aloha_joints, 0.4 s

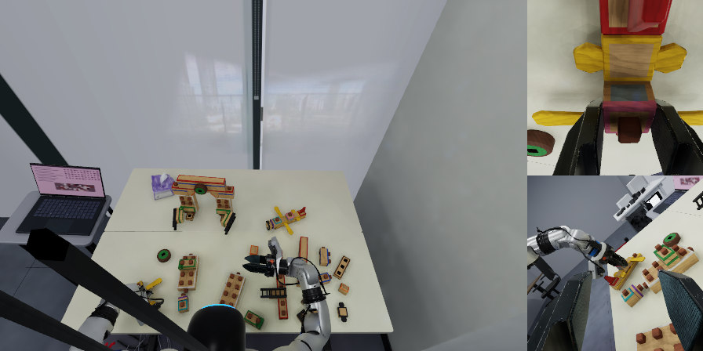R joints -44 -41 7 10 70 56 54, 300 -45 194, 14 99 2, 76 -9 -64, 49. L joints -58 99 -70 3 34 -37 -43, 244 327 40, 23 16 -96, -57 82 0, 31. Camera -62 -68 1000, 68 -4 -73, -3 -100 2
[-1.017, 1.719, -1.218, 0.055, 0.595, -0.647, -0.753, 0.38, -0.768, -0.722, 0.115, 0.167, 1.230, 0.974, 0.946, 0.60]

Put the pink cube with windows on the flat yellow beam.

[-1.003, 1.709, -1.229, 0.055, 0.611, -0.651, -0.731, 0.00, -0.768, -0.722, 0.115, 0.167, 1.230, 0.974, 0.946, 0.61]
